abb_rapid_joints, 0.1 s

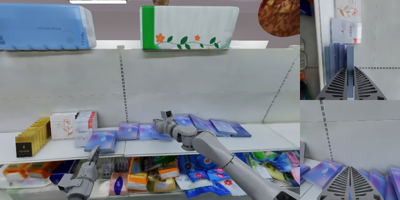R joints -57 -29 -32 -112 41 -36 -19, 543 -17 159, 85 38 -38, 40 -92 -2, 0. L joints 106 30 11 -109 -117 -21 -22, 370 307 96, 100 4 -4, 4 0 100, 17. Base. Camera -110 25 649, 89 -2 -46, -2 -100 0
T_ROB_R: MoveAbsJ [-56.7,-29.4,-31.6,-112.1,41.4,-36.5,-19.0], vmax, fine, tool0;
T_ROB_R: g_MoveTo 0.0;
T_ROB_L: MoveAbsJ [106.2,30.1,11.0,-109.3,-116.9,-21.1,-22.3], vmax, fine, tool0;
T_ROB_L: g_MoveTo 16.5;
Set_base [0.0,0.0,0.0];

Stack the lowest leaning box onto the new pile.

T_ROB_R: MoveAbsJ [-57.7,-32.3,-27.9,-111.4,42.9,-35.4,-16.9], vmax, fine, tool0;
T_ROB_L: MoveAbsJ [104.2,28.8,12.1,-107.3,-116.9,-21.4,-22.4], vmax, fine, tool0;
T_ROB_L: g_MoveTo 0.0;
